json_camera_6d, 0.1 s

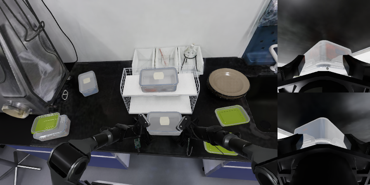R 217 203 776, -41 15 90, -63 67 -39, 86. L 60 206 800, 68 13 72, -50 -65 58, 85. Camera 813, -13 -60 -79
{"right": {"position": [0.217, 0.203, 0.776], "rotation": [0.660, 0.728, 0.182, -0.630, 0.670, -0.394], "gripper": 0.086}, "left": {"position": [0.060, 0.206, 0.800], "rotation": [-0.544, 0.751, 0.374, -0.496, -0.647, 0.579], "gripper": 0.085}}

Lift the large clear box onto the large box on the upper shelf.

{"right": {"position": [0.215, 0.202, 0.774], "rotation": [0.661, 0.728, 0.184, -0.626, 0.670, -0.399], "gripper": 0.086}, "left": {"position": [0.060, 0.206, 0.800], "rotation": [-0.544, 0.751, 0.374, -0.495, -0.648, 0.579], "gripper": 0.086}}
